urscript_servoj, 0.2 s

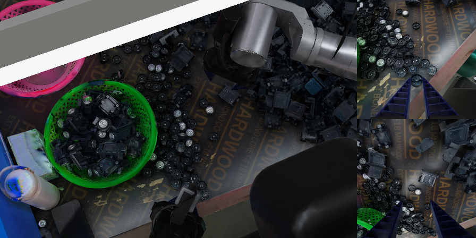R joints -62 -39 46 -86 -63 88 6, 427 -117 120, 12 7 -99, -71 -70 -13, 54. L joints 30 21 -25 -134 -159 -49 -57, 220 68 53, 51 -50 -70, -74 -66 -7, 23. Camera 100 142 1211, 25 -11 -96, -41 -91 0
servoj([-1.0775, -0.6848, 0.8050, -1.5014, -1.1010, 1.5362, 0.1030]) # right
rq_move(122) # right
servoj([0.5250, 0.3586, -0.4430, -2.3380, -2.7819, -0.8535, -0.9949]) # left
rq_move(198) # left

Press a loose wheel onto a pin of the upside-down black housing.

servoj([-1.0476, -0.6575, 0.8239, -1.4025, -1.0794, 1.5223, 0.1528]) # right
rq_move(121) # right
servoj([0.4536, 0.3116, -0.4438, -2.4016, -2.8782, -1.1002, -1.0389]) # left
rq_move(245) # left
